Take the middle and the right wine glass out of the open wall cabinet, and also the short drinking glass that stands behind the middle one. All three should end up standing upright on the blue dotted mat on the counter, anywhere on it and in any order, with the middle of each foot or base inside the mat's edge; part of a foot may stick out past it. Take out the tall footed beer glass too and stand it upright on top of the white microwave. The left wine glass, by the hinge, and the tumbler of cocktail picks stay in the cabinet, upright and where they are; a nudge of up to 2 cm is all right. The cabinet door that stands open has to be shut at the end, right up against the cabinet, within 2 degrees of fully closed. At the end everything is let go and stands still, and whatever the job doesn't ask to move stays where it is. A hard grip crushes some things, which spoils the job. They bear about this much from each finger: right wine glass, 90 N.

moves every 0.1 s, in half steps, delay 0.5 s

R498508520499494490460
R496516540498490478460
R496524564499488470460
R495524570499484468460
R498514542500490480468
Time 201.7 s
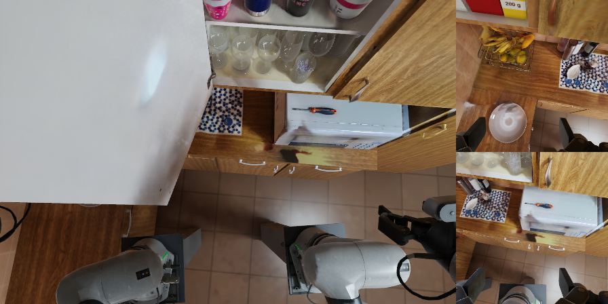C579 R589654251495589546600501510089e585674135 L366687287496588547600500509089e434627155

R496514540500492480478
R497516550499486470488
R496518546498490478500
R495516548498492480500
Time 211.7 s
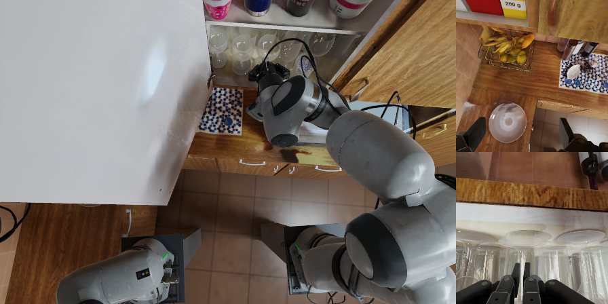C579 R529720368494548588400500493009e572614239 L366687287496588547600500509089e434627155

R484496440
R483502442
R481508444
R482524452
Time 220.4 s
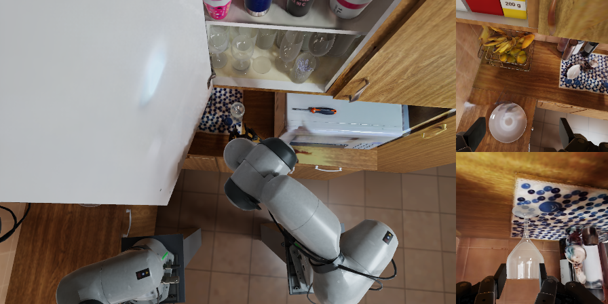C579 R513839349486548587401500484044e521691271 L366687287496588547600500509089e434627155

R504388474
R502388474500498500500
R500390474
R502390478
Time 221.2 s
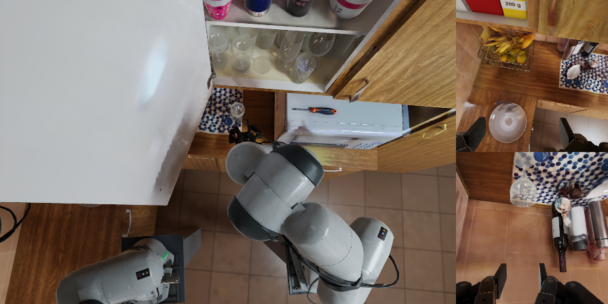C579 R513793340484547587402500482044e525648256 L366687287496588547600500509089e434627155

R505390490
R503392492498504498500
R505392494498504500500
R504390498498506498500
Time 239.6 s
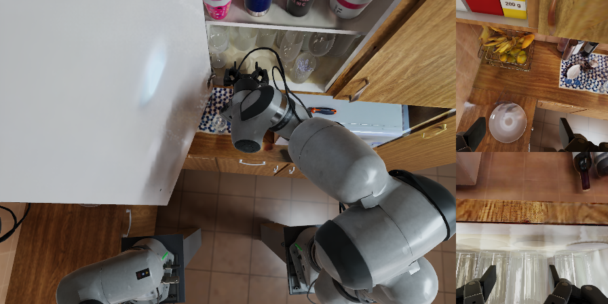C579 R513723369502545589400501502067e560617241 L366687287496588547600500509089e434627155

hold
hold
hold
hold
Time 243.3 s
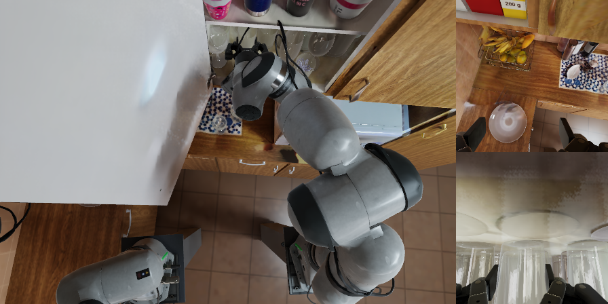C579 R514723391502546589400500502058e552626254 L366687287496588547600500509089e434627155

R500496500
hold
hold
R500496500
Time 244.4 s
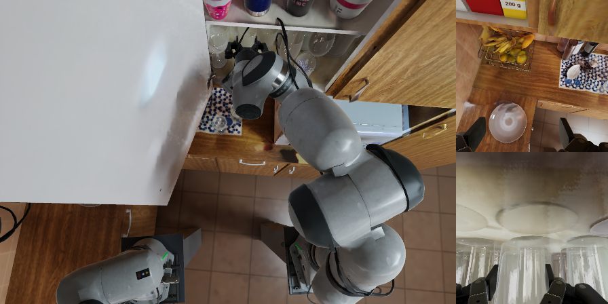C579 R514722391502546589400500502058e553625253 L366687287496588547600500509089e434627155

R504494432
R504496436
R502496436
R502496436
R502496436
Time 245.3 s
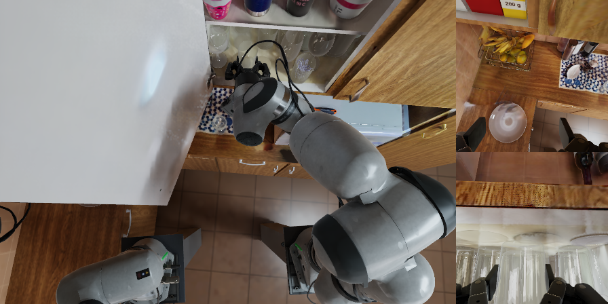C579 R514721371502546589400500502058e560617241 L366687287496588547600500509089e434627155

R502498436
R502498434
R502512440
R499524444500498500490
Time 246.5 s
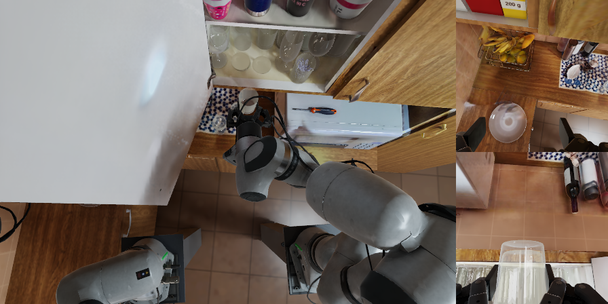C579 R515731336500547589400501499058e572612227 L366687287496588547600500509089e434627155

R489564505500494502490
R491564505500492502490
R493564505500494502490
R493564505502496502490
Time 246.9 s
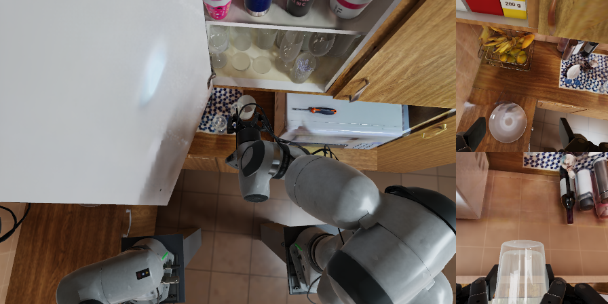C579 R514744335495546589400501494058e561615234 L366687287496588547600500509089e434627155

R491564507500496502490
R493566507e462542545
R495566510500496502490e466544545
R495564510
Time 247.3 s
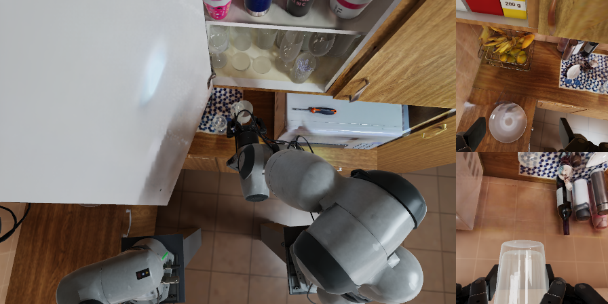C579 R513757336492546588401501490058e550621241 L366687287496588547600500509089e434627155

R493566507
R491566507
R493566509
R495566510
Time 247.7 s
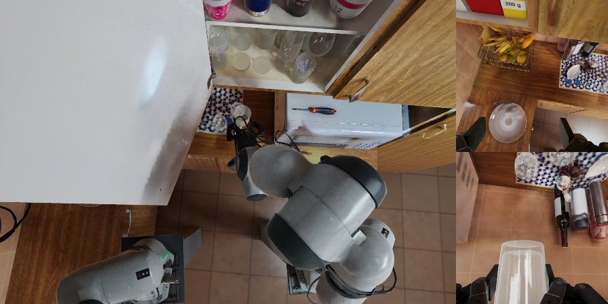C579 R513773337490546588401501488058e539630249 L366687287496588547600500509089e434627155

R495566510
R495566510
R495568510
R495568510
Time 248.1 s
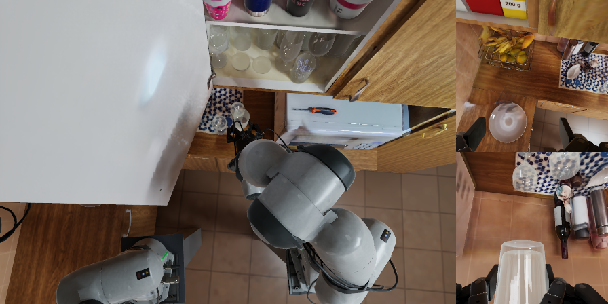C579 R512784338489546588401501487058e533639256 L366687287496588547600500509089e434627155

R495566510
R495566510
R495566510
R495568508
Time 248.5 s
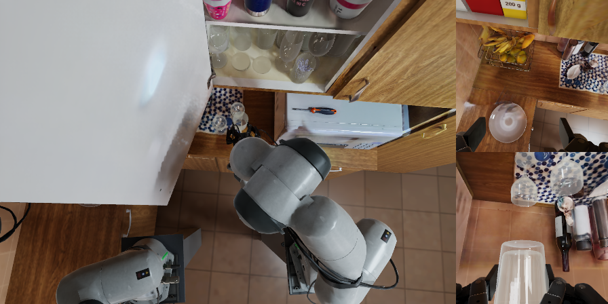C579 R512798340489546588401501487058e527651261 L366687287496588547600500509089e434627155

R495568508
R495568508
R495568510
R495568510
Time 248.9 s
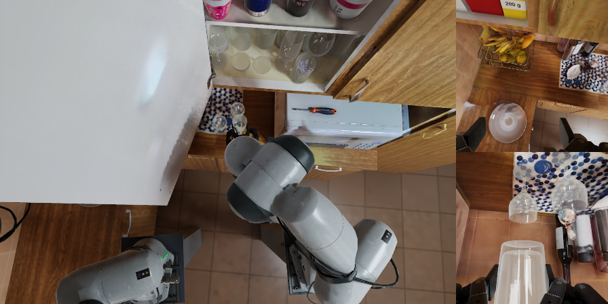C579 R511813342489546588401501487058e522665266 L366687287496588547600500509089e434627155

R497568510
R497568508
R495568508
R495568508
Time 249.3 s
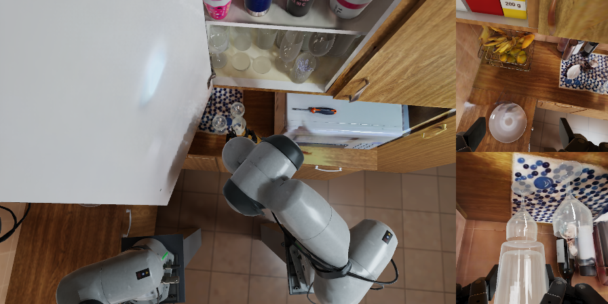C579 R511825343489546588401501487058e521677269 L366687287496588547600500509089e434627155

R497566512
R499568514
R496564518
R496556516
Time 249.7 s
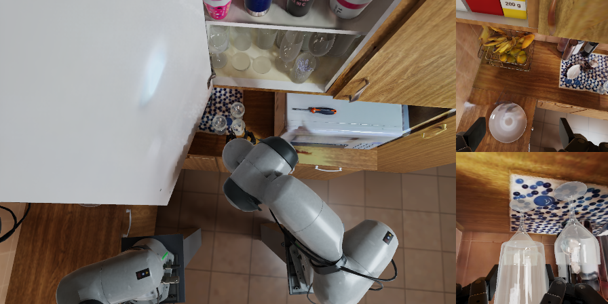C579 R511838345489546588401501487058e521690271 L366687287496588547600500509089e434627155

R499542514
R499532510
R499528508
R497526506
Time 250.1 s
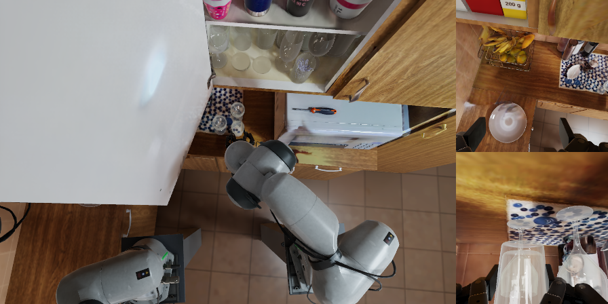C579 R511851347489545588401501487058e523703272 L366687287496588547600500509089e434627155

R499522506
R499518506
R500518502
R500520500
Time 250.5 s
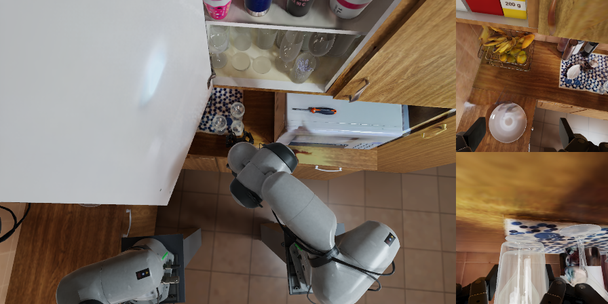C579 R511859350489546588401501487058e526712272 L366687287496588547600500509089e434627155

R498520498
R498514500
R500508500
R500504498
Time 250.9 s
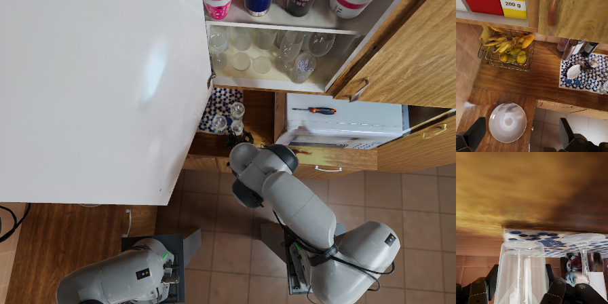C579 R511863351489546588401501487058e527716272 L366687287496588547600500509089e434627155

R500504498
R500504498
hold
hold
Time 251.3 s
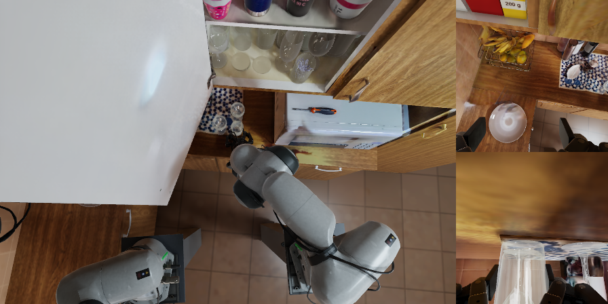C579 R511865351488546588401501487058e528719272 L366687287496588547600500509089e434627155

hold
hold
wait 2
R500500498500500500531
R500500498500500500531
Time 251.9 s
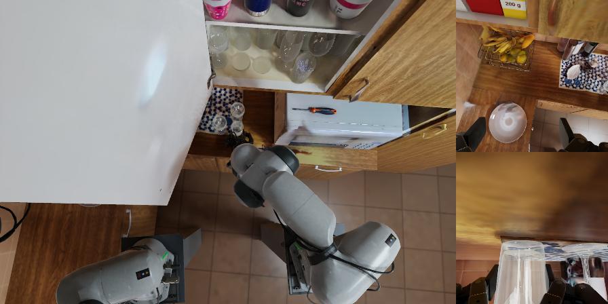C579 R511865351488546588401500487058e529719272 L366687287496588547600500509089e434627155

R500500498500500500531
R500498496500500500524
R502474476500500500514
R506450456500500500505
R508420438
R512408433
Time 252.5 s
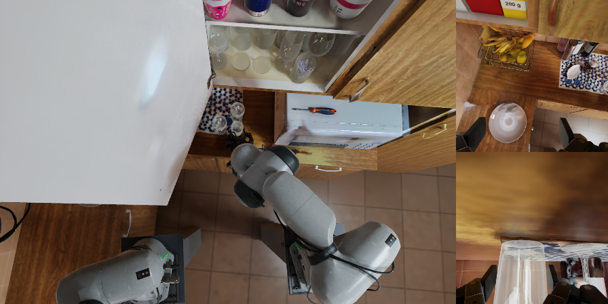C579 R511865351488546588401500487070e528718272 L366687287496588547600500509089e434627155

R519398446
R522390460502498498500
R524386482
R525386490502498500500
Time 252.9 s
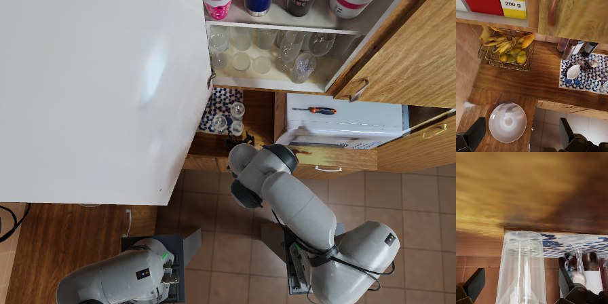C579 R511859345488546588401500486089e525711272 L366687287496588547600500509089e434627155

R522386496
R523388494502498502500e505396470
R523388492502496500500e509396465
R523388492
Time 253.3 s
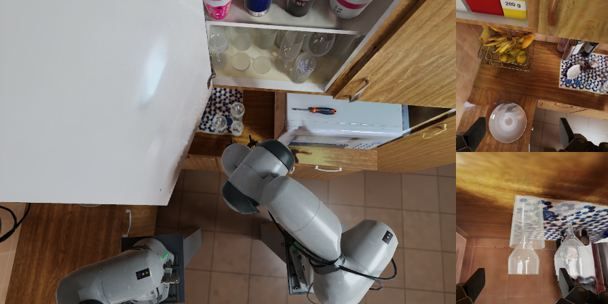C579 R514838336488546588401501486089e520689269 L366687287496588547600500509089e434627155

R523388494502498500500
R522386496
R523388494502500500500
R521388492502502500500
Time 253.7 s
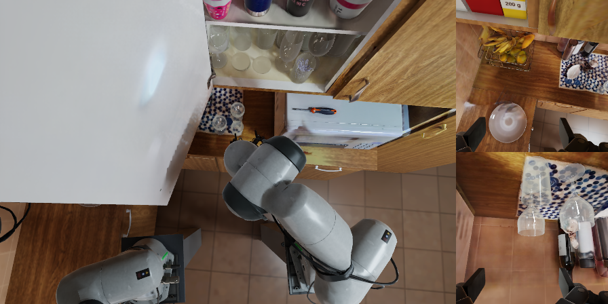C579 R519815335486544589401500485089e521667266 L366687287496588547600500509089e434627155

R518388496502506498500
R518388496502508498500
R516386498504512498500
R519388494504514498500
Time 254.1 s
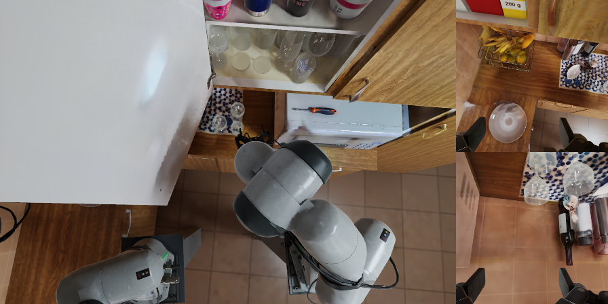C579 R523791335485542589401500483089e529646258 L366687287496588547600500509089e434627155

R516390496504518498500
R514388497504520498500
R514388497504522498500
R513390495502522498500
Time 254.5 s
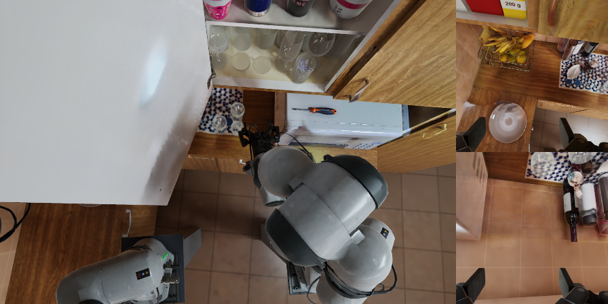C579 R526767335489540591401500488089e544626247 L366687287496588547600500509089e434627155

R513390495502522498500
R510390497504524498500
R512390497504524498500
R510392497504524498500
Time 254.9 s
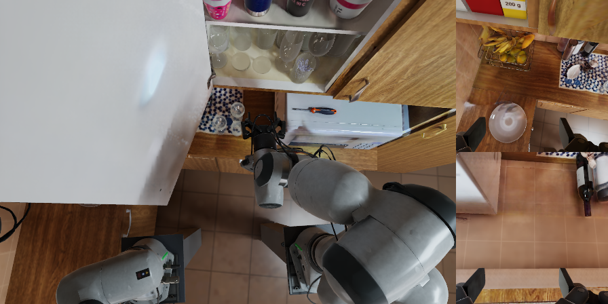C579 R529743335501536593400501501089e564614233 L366687287496588547600500509089e434627155

R515400513504522498500
R521410530504522498500
R522456546500516498500
R517488550498508498500
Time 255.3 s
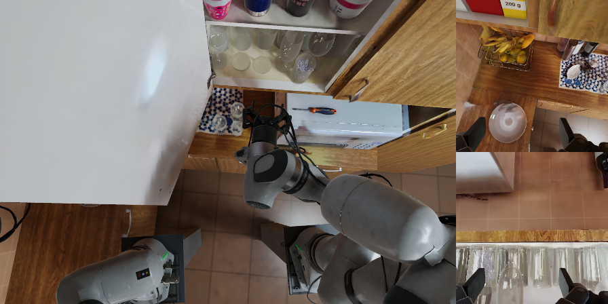C579 R532719335516533593401500517089e581611221 L366687287496588547600500509089e434627155

R514510546
R509502537500502502500
R508498525
R506502521
